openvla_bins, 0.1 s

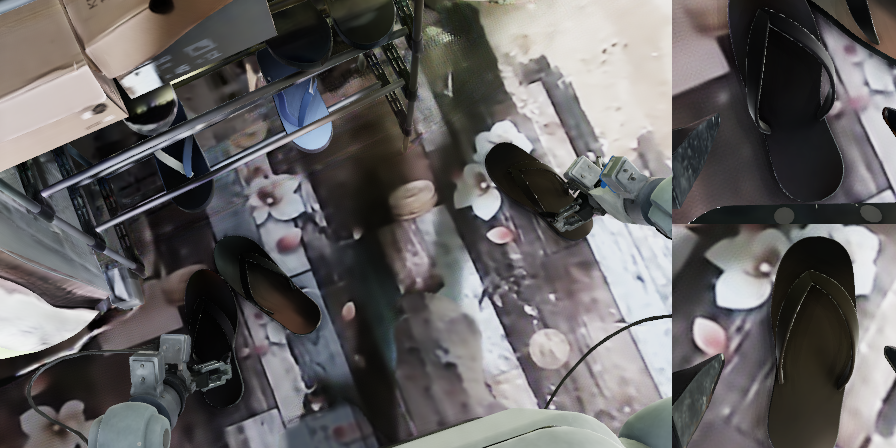R 399 -60 1277, -35 -11 93, 58 -80 12, 101. L -234 223 1213, 13 -21 97, 99 0 -13, 101. Camera 1339, 0 -23 -97

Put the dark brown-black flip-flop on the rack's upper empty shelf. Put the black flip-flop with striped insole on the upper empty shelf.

131 129 129 125 128 136 255 124 128 128 128 120 121 254
